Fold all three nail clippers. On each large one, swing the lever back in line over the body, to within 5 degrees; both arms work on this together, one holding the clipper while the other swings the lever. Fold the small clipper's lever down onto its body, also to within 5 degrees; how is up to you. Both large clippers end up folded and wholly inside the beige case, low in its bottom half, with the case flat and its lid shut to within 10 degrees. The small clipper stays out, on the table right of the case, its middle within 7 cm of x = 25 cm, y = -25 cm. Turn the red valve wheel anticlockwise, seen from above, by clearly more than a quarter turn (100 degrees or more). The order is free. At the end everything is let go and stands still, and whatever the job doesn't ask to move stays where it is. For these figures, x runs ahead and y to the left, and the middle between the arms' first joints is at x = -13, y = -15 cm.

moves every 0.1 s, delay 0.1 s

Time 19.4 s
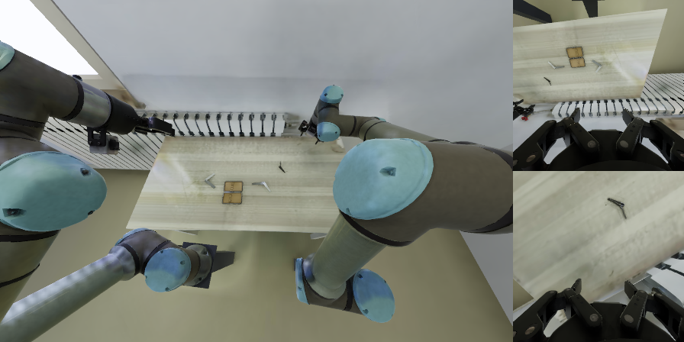C561 R566674385501599515423491564087 L423591332506588546401501512088

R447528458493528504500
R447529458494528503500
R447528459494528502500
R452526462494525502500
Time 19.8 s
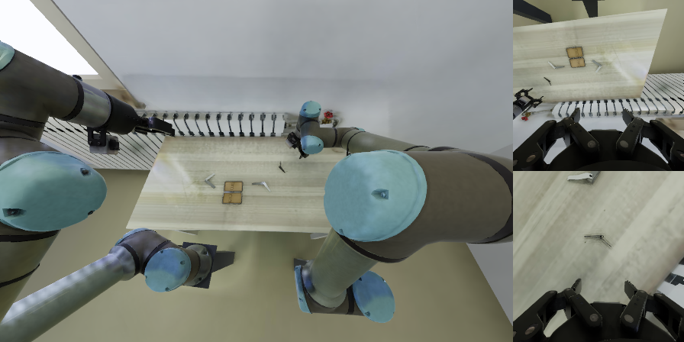C561 R547684370501600506451495587087 L423591332506588546401501512088

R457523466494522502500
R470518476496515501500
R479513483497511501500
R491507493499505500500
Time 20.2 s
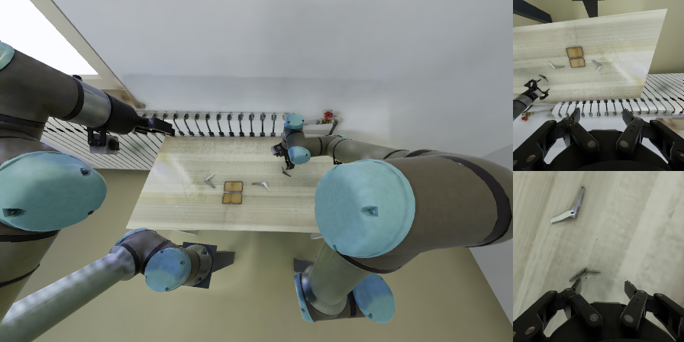C561 R535690360500600501471499596087 L423591332506588546401501512088

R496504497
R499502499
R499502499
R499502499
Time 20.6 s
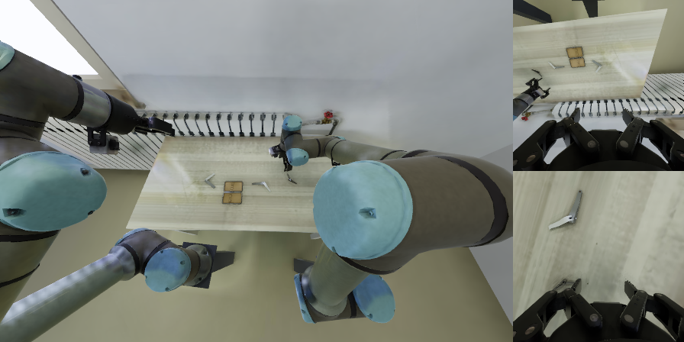C561 R534691359500600500473500596087 L423591332506588546401501512088

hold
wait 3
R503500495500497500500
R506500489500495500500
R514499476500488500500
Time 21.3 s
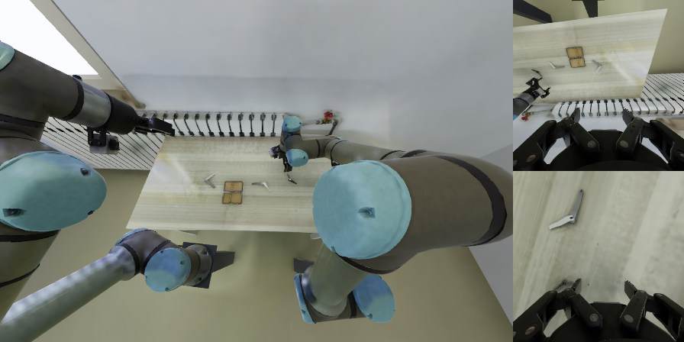C561 R534692357500600500470500596087 L423591332506588546401501512088

R519498468500484500500
R523498461500480500500
R523498461500480500500
R518498470500485500500
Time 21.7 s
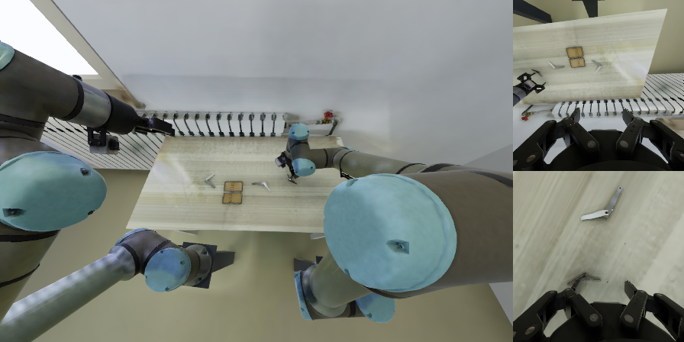C561 R542692344500600500450500587087 L423591332506588546401501512088

R513498480500489500500
R505498492501496500500
R503498497
hold
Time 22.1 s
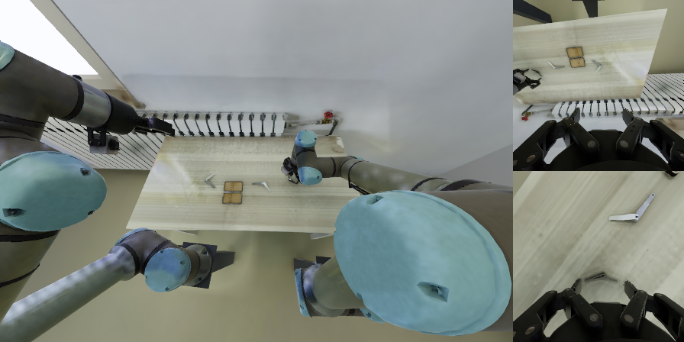C561 R545692339500600500443500582087 L423591332506588546401501512088

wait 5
R500505500
R501511499500499500500
R501519498
R501522498
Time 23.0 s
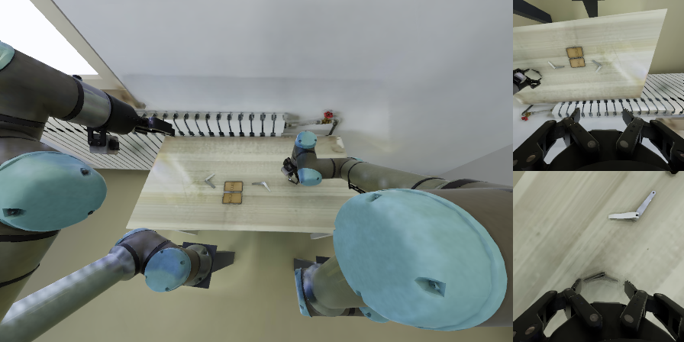C561 R545694339500600501442500581087 L423591332506588546401501512088

R500517499
R500511499
R500505499
R500503499
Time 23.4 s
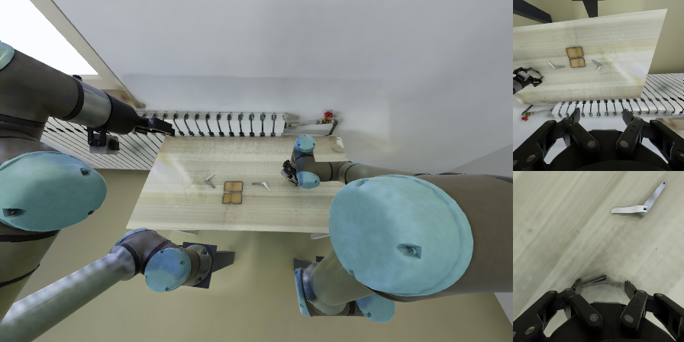C561 R545699339500600501442500581087 L423591332506588546401501512088

hold
hold
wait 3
R500499499499500500489
R500497499499500500489
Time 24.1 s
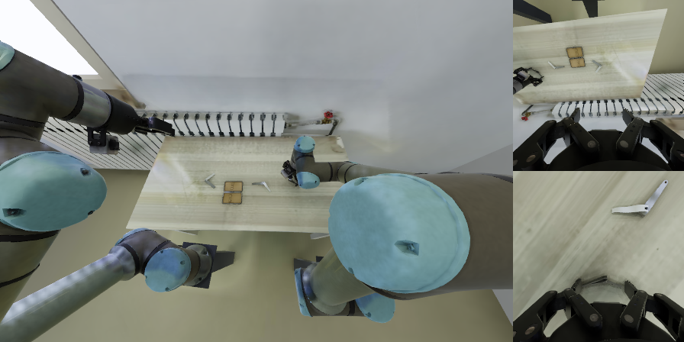C561 R545699339500600500442500581086 L423591332506588546401501512088

R499495499500500500477
R498494500501500500487
R497495499501500500474
R496496498500500500485
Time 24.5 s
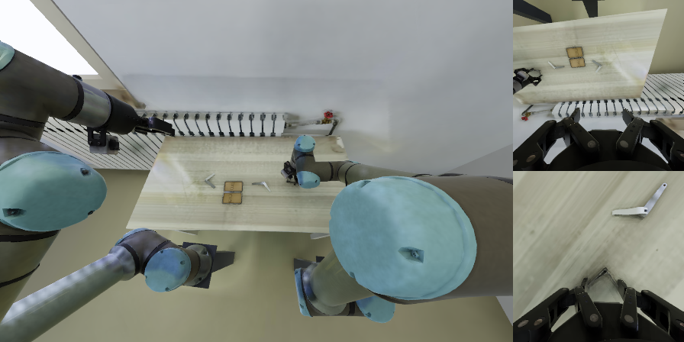C561 R545698338500600500442500581062 L423591332506588546401501512088

R496497497500500500473
R495497497500499500486
R495497498500499500472
R496498498500500500484
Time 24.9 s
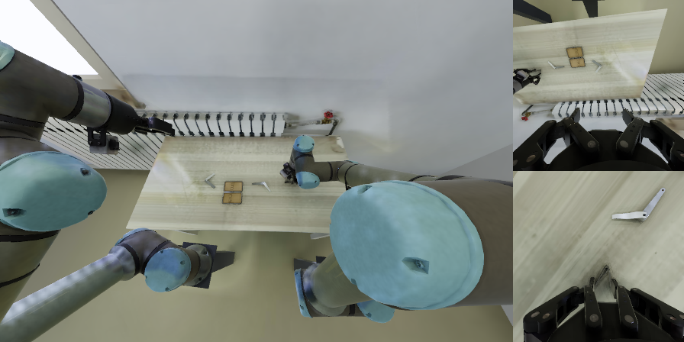C561 R543697337500600499441501581034 L423591332506588546401501512088

R497499499500500500474
R498499500501500500487
R498499500501500500480
R499499500501500500491
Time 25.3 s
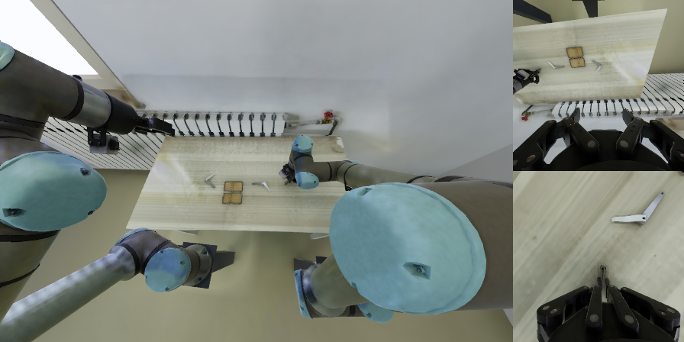C561 R543697337500600500442500581008 L423591332506588546401501512088

R499493500500500500492
R500487500500500500492
R500481500
R500481501
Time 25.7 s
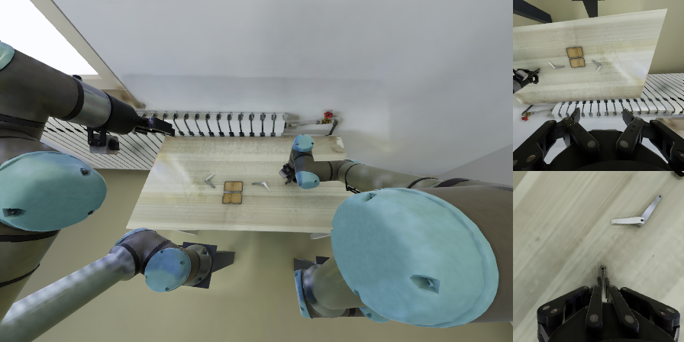C561 R543694336500600499442501581008 L423591332506588546401501512088

R499487502
R499494502
R499498501
hold
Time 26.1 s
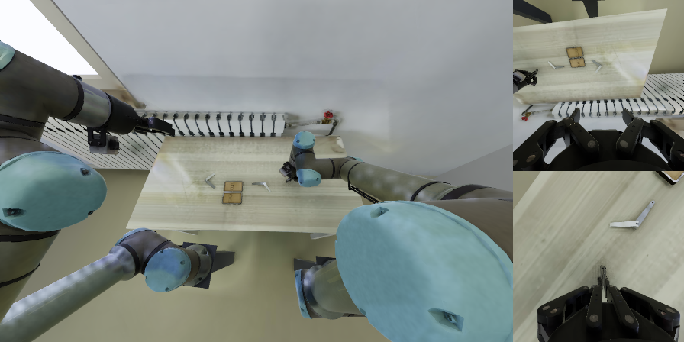C561 R542691337500600499442501581008 L423591332506588546401501512088

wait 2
R499498495
R497496489
R494499476
R491502469
R492510470
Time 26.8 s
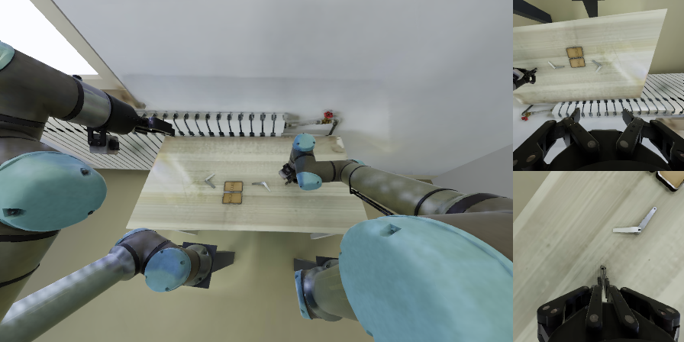C561 R541690330500600499442501581008 L423591332506588546401501512088

R493514476
R496516486
R497515491
R500511497
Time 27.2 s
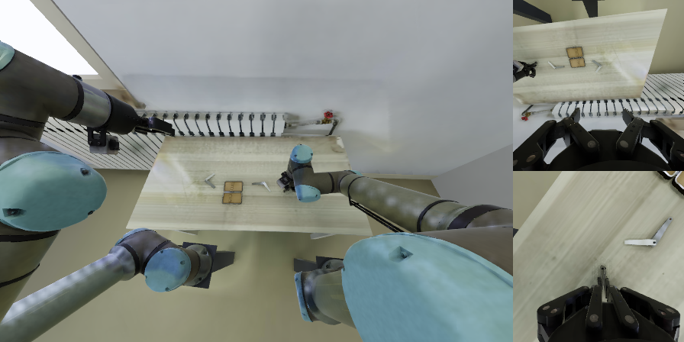C561 R539695324500600500442500581008 L423591332506588546401501512088

R500507498
R500503499
R500502499
hold
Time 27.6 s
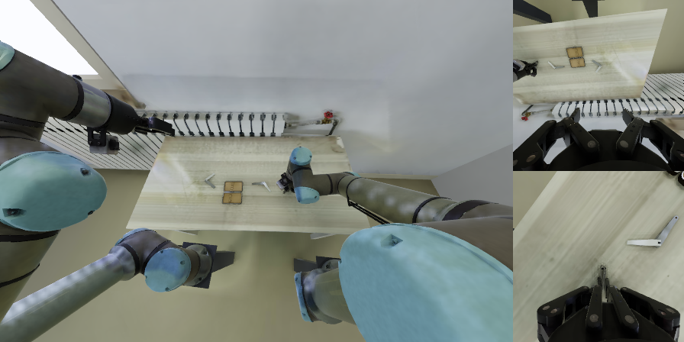C561 R539696323500600500442500581008 L423591332506588546401501512088

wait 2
R500501500500500500516 L504505500500504502500
R500501500500500500516 L507510500499507504500
R500497500500500500516 L517522500498516508500
R500493500500500500505 L523530500497522511500
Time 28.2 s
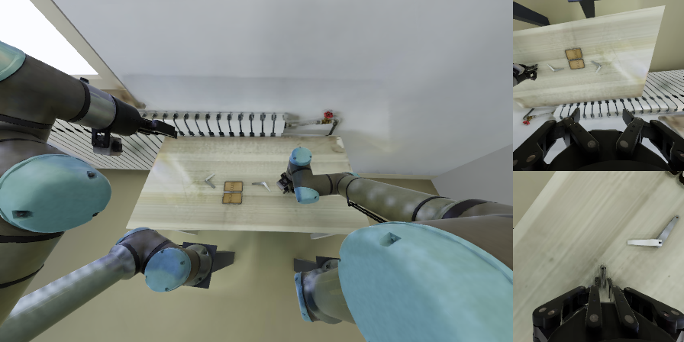C561 R539697323500600500442500581024 L425594332506589545402497520088

R500486501500496502500 L532543501496532515500
R500481503501491503500 L534547501496535517500
R500481506502480508500 L537551501496538517500
R500485507502471511500 L537550500496538517500
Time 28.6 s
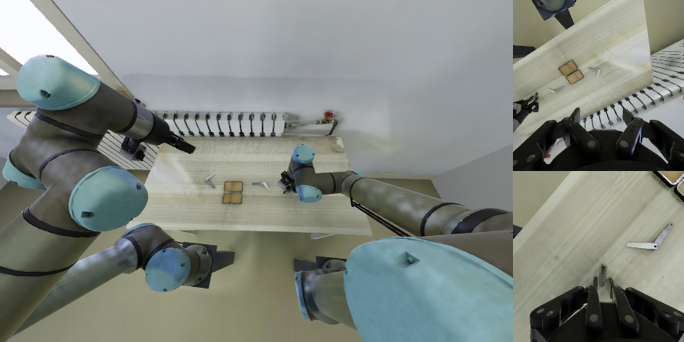C561 R539691323497600500434498575024 L438610333506592538421481559088

R500489509504462515476 L538551500495539516500
R500492509505458515476 L538551500495539515500
R500492511508457516478 L538551501495539513500
R500493510509457516494 L537551500495540513500
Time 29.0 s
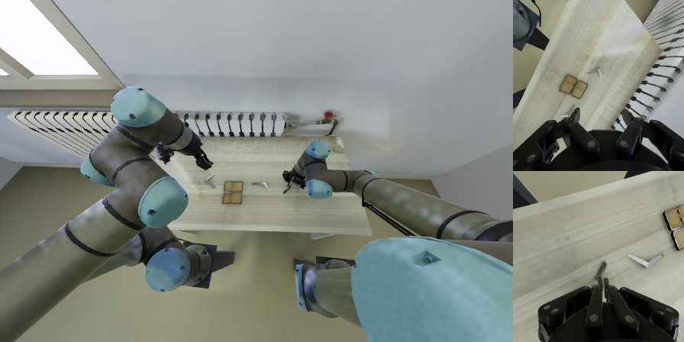C561 R538688327478597499408479533000 L451629333504595530463474589088

R501493510512458517500 L537550500495540512500
R501493510514458517500 L537550500495540511500
R501493510517459518500 L538551500494540510500
R500493510518460518500 L538551500494541510500
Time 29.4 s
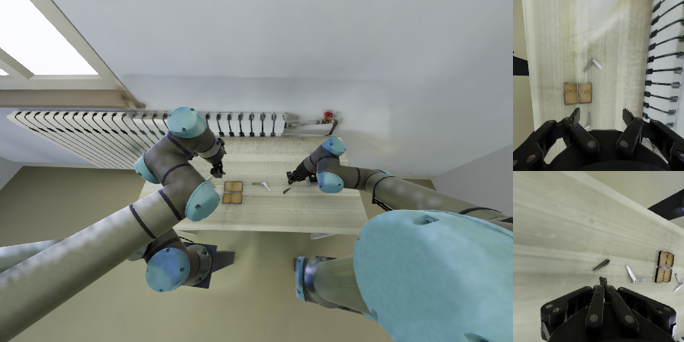C561 R539686330458591497412458478000 L465647333504598522515478596088

R500493510521461518500 L538551500494541509500
R500493511523462517500 L537550500494541508500
R501493510525464518500 L537551499494541506500
R501493510526465518500 L537551499494541506500
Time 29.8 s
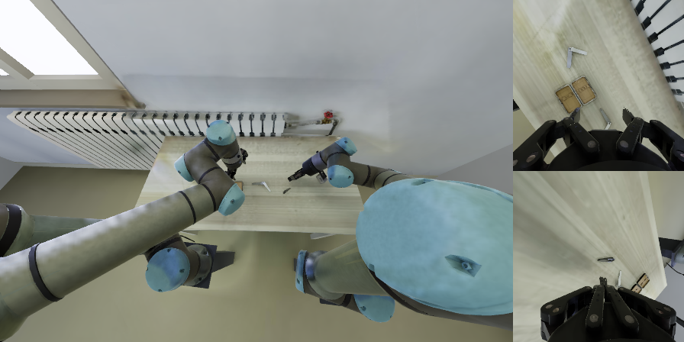C561 R538684333440580496445455429000 L478665333502599512563489577088

R501492510528467518500 L538550500494541504500
R501492511530468518500 L538550501494541504500
R501493510529472517500 L535545501494537503500
R501494509528474516500 L531540500495533503500
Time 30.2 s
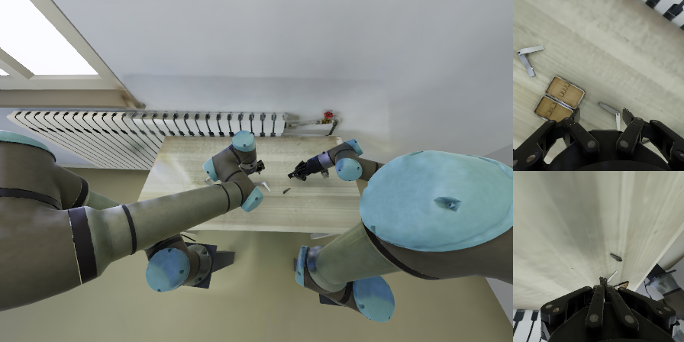C561 R539681337425566495489479403000 L492683333501600504593498536088

R501495506521482512500 L522528500496523502500
R501496505515488509500 L515520500497517501500
R501498503507495504500 L507508500499507500500
R500499502503498501500 L504503500500503500500
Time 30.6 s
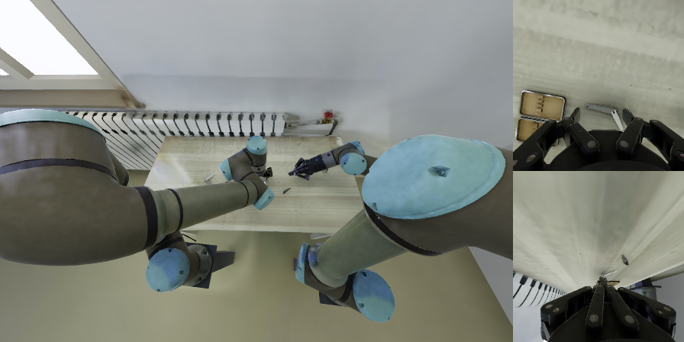C561 R539680338418557493508500400000 L498692333499600500599501513088

hold
hold
hold
hold
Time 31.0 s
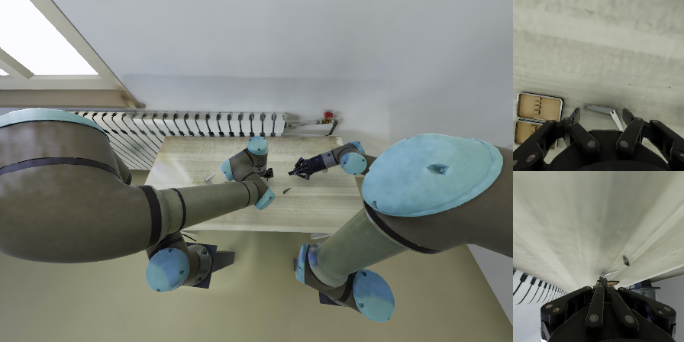C561 R539680338418557494508500400000 L498692334500600500599500514088

L500506500
L500512500
L499518500
L499520499500499500500
L499516499
L499511500
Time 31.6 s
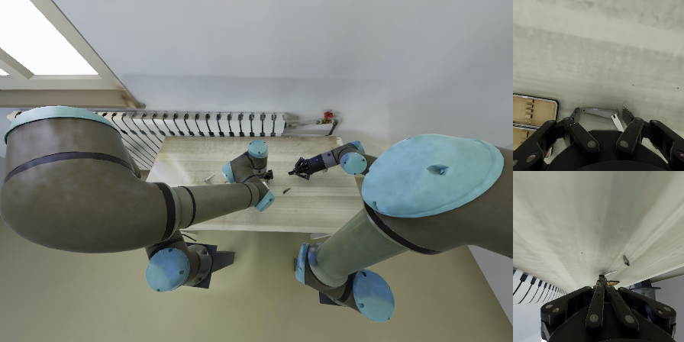C561 R539680338418557494508500400000 L498698333500600500599500514088

L499504500
L499502500
hold
hold
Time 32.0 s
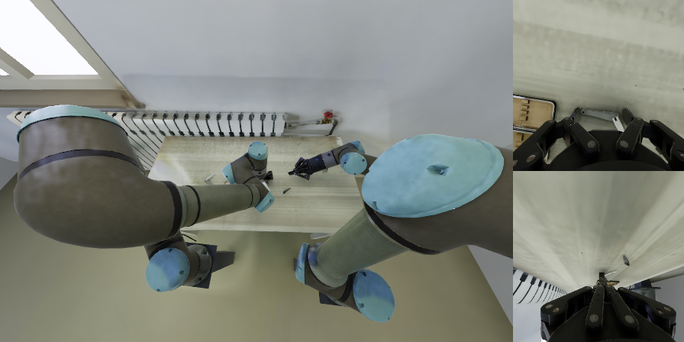C561 R539680338418557494508500400000 L498699333500600500599500514088

L499500500499500500478
L499500500499500500478
L500500500499500499478
L500501500500500500490
